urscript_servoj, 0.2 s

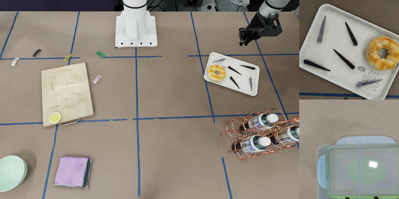R joints 94 -106 82 -69 134 74, 331 -955 110, 0 0 -100, -98 -20 0, 40. L joints -44 -61 -129 -117 -119 -57, 278 551 184, 0 0 -100, -1 -100 0, 24. Camera 853 1 810, -41 6 -91, 6 100 4
servoj([1.6436, -1.8563, 1.4300, -1.2030, 2.3313, 1.2867]) # right
rq_move(138) # right
servoj([-0.7615, -1.0665, -2.2514, -2.0364, -2.0775, -0.9879]) # left
rq_move(185) # left

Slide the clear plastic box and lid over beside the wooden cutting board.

servoj([1.5905, -1.8469, 1.3492, -1.0808, 2.3328, 1.3600]) # right
rq_move(139) # right
